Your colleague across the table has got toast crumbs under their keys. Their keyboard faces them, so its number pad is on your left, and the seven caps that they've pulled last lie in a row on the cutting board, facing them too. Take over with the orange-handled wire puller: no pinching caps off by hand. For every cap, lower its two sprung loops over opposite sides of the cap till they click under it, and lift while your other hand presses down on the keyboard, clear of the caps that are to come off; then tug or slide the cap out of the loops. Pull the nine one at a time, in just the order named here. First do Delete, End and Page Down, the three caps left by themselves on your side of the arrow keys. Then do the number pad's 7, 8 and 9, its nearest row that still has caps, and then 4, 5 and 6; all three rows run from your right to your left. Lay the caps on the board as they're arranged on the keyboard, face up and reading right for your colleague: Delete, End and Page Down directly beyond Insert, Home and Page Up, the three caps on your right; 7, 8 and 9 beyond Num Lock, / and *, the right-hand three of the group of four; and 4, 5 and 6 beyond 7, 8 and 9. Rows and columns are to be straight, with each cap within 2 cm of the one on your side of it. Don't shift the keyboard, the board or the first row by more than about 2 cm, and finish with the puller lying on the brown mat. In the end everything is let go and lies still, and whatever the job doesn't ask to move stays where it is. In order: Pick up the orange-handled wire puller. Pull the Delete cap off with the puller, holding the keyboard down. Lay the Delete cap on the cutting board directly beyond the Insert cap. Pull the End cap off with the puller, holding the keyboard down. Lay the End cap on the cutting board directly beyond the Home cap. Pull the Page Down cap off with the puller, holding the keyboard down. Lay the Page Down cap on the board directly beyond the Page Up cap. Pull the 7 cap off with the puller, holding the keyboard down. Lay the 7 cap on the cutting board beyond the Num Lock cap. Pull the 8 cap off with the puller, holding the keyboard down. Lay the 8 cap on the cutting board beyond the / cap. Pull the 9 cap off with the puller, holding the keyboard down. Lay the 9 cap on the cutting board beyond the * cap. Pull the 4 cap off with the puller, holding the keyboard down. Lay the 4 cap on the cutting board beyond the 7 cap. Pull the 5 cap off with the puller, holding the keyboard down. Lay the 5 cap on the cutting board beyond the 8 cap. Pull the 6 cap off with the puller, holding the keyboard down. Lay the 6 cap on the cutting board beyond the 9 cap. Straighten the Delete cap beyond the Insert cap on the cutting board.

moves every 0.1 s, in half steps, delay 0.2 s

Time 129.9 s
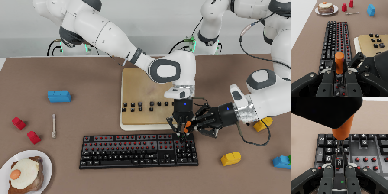C554 R539702340502567426400498496016e434632440 L538672340416553497497502600013e644638452

R508494494 L508488507506496490490
R507496496 L508492507506496490490
R507500496 L508498507506496490490
R505504497 L508500507506496490490
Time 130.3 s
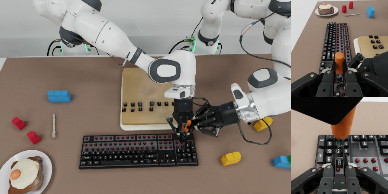C554 R539700340502567426400499496016e434632440 L538670340415553497497502600013e643638452

R504504498 L508502507506496490490
L508502507504498491490
L507504505503498492490
L506506504502500495490
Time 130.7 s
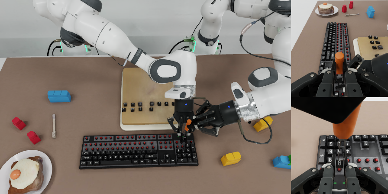C554 R540701339502568426400500497016e434633440 L538670341417555497496500600013e643636452

L504506504
L502506504
L499504503
hold
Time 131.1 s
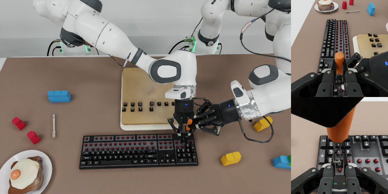C554 R540701339503567426400499496016e434633440 L539670341418558497496499600013e643634453

hold
hold
hold
hold
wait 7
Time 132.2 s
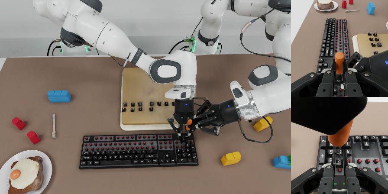C554 R540701339503567426400499496016e434633440 L539671341418558498496499600013e643634453

hold
R499500503
R498500505
R497498513
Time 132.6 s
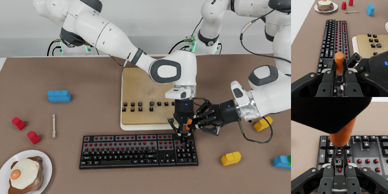C554 R540701339503567426400499496016e434633440 L539670341417556498496499600013e643635453

R495496521
R488490535
R482484545
R468474556 L503502496
R456468564 L504502496
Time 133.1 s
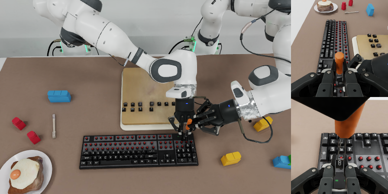C554 R541701343503568427400499495016e433630440 L539670342417556498497499600013e643635453

R446470574 L510502493
R437474583 L513502491
R429482590 L516504487
R421490593 L518508487
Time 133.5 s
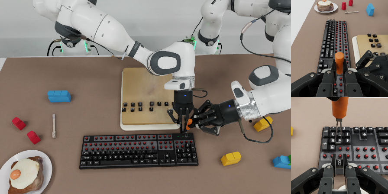C554 R538697352504568427400500494016e428622441 L540670341417556497496499600013e643635453

R417494593 L519514484500500500490
R415496590 L520520481
R417498584 L518528482
R419500579 L517532480501500502490
